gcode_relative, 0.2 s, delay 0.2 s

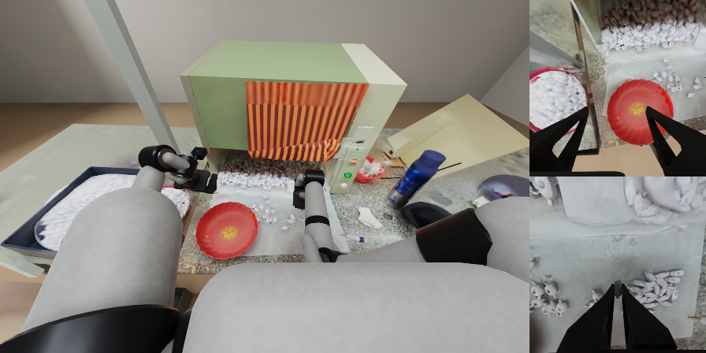R 510 -110 45, 22 -3 -98, -11 -99 0, 11. L 481 280 217, 42 -7 -90, -17 -99 0, 89. Base. Camera 64 58 698, 70 0 -72, 0 -100 0

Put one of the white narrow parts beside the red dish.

T1 G91 G1 X-22.4 Y18.1 Z-2.5 A-0.1 B0.2 C7.4 S4.1
T2 G91 G1 X0.0 Y0.0 Z0.0 A0.0 B0.0 C0.0 S89.7
